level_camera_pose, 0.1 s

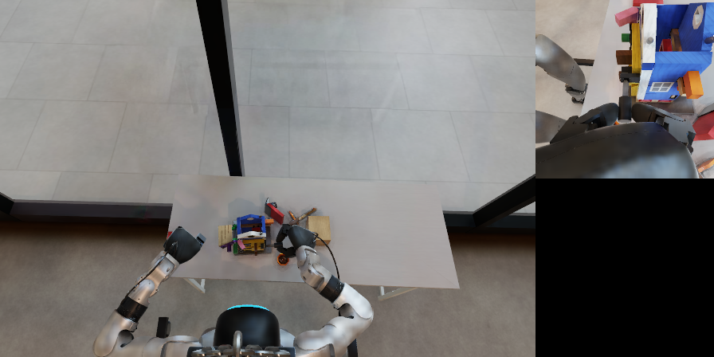R 54 1001 272, -66 74 -8, -9 3 100, 14, tips -19 78 127, -19 97 122, -51 43 53. L -219 938 250, -11 96 26, 81 -6 58, 0, tips 18 80 121, 12 81 120, 47 33 51. Camera 1110, 1 89 45, 100 -2 0
R514750318434574492491503600014t500500500i500500500m500500500 L445735312489596526581494558000t500500500i500500500m500500500

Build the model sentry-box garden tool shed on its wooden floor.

R512750318434575492491503600000 L445734313489596526581494558000
